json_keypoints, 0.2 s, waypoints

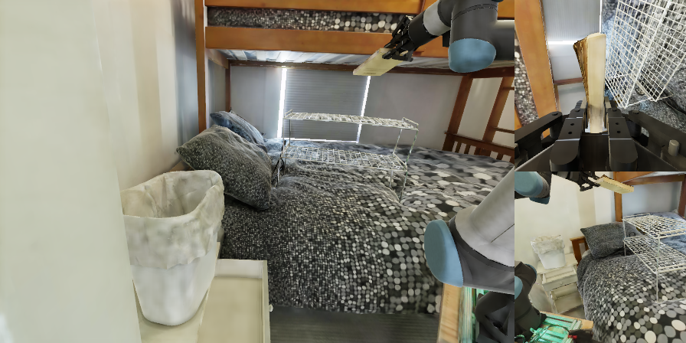R 426 -284 587, 76 -55 -34, -24 25 -94, 15. Camera 182 630 475, 60 -73 -33, -76 -65 3
{"arm": {"points": [335.2, -218.2, 627.6, 430.7, -288.8, 603.2, 422.1, -280.1, 570.0]}}

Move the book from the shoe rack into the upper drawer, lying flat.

{"arm": {"points": [409.6, -201.9, 569.3, 502.0, -265.6, 525.6, 496.4, -258.1, 507.6]}}
